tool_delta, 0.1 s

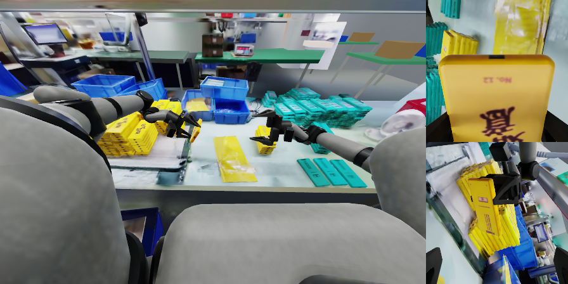R 165 302 378, -100 3 1, -2 -92 40, 89. L -80 354 413, 84 53 -13, -55 81 -21, 63. Base. Camera 519, 0 71 70, 100 0 0

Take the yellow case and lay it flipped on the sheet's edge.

R497505509499502503499 L510474508515501497459 B500500500
